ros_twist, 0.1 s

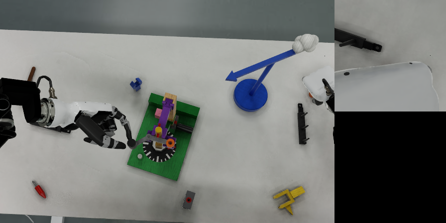R 564 -389 7, -2 3 -100, 94 33 -1, 29, tips -42 129 184, -42 177 195, -48 131 147, -67 136 137, -87 143 129. L 340 100 260, -48 -86 -18, 71 -26 -65, 23, tips 18 112 196, 17 170 199, 28 130 154, 49 134 148, 71 139 144. Camera 195 9 956, 30 2 -96, 6 -100 0

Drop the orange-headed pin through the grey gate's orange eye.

right_twist: {linear: {x: 0.000, y: 0.000, z: 0.000}, angular: {x: 0.00, y: 0.00, z: 0.00}}
right_gripper: {position: 0.032}
right_thumb: {thumb_x: 0.000, thumb_y: 0.000, thumb_z: 0.000}
right_index: {index_x: 0.000, index_y: 0.000, index_z: 0.000}
right_middle: {middle_x: 0.000, middle_y: 0.000, middle_z: 0.000}
right_ring: {ring_x: 0.000, ring_y: 0.000, ring_z: 0.000}
right_little: {little_x: 0.000, little_y: 0.000, little_z: 0.000}
left_twist: {linear: {x: 0.000, y: 0.000, z: 0.000}, angular: {x: 0.00, y: 0.00, z: 0.00}}
left_gripper: {position: 0.020}
left_thumb: {thumb_x: 0.000, thumb_y: 0.000, thumb_z: 0.000}
left_index: {index_x: 0.000, index_y: 0.000, index_z: 0.000}
left_middle: {middle_x: 0.000, middle_y: 0.000, middle_z: 0.000}
left_ring: {ring_x: 0.000, ring_y: 0.000, ring_z: 0.000}
left_little: {little_x: 0.000, little_y: 0.000, little_z: 0.000}
